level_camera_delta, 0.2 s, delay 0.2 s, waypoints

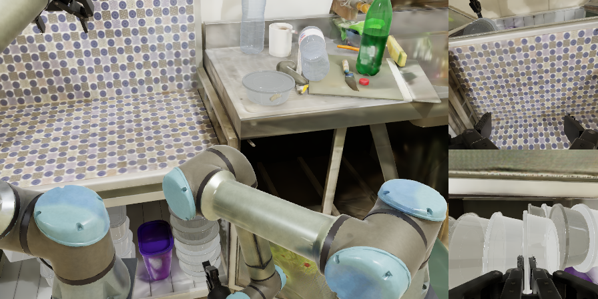R -57 1066 920, -34 1 94, 1 100 -1, 8. L -351 289 914, -2 88 47, -100 2 -7, 88. Camera 1242, 0 55 83, 100 0 0

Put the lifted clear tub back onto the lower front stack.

R494509553500508500492
